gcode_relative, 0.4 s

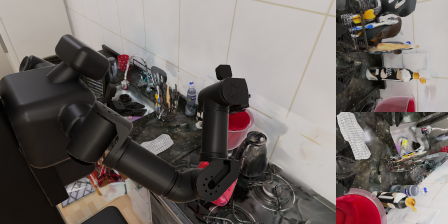R 482 -152 296, 16 70 -70, 91 -37 -16, 17. L 376 146 175, 93 -20 -31, -21 -98 -1, 31. Camera -117 -669 890, 49 62 -61, 78 -63 -1

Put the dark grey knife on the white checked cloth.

T1 G91 G1 X7.9 Y20.7 Z0.7 A0.4 B-1.0 C1.7 S15.7
T2 G91 G1 X7.9 Y-12.2 Z1.6 A-0.3 B-1.2 C0.0 S31.0
